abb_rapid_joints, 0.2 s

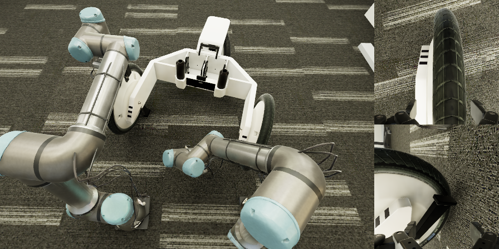R joints 135 -82 127 -95 -142 53, 272 -149 134, 27 -84 -48, -5 49 -87, 80. L joints 81 -81 76 -84 -91 8, 566 352 373, -1 -3 -100, 29 96 -3, 80. Camera -104 37 1076, 50 -1 -86, -1 -100 1
T_ROB_R: MoveAbsJ [134.8,-81.7,127.0,-95.3,-141.6,52.6], vmax, fine, tool0;
T_ROB_R: g_MoveTo 80.3;
T_ROB_L: MoveAbsJ [81.3,-81.2,75.7,-84.0,-91.5,8.4], vmax, fine, tool0;
T_ROB_L: g_MoveTo 80.3;

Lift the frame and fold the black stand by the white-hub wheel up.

T_ROB_R: MoveAbsJ [130.3,-78.1,122.3,-118.1,-127.8,39.3], vmax, fine, tool0;
T_ROB_R: g_MoveTo 79.6;
